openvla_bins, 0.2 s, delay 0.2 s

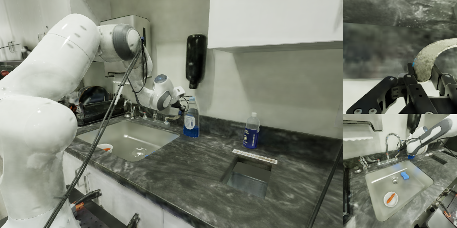R 53 -4 1121, 32 51 80, -88 -15 45, 30. Camera 395, 0 -96 -27

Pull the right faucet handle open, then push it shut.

128 128 128 129 128 128 1
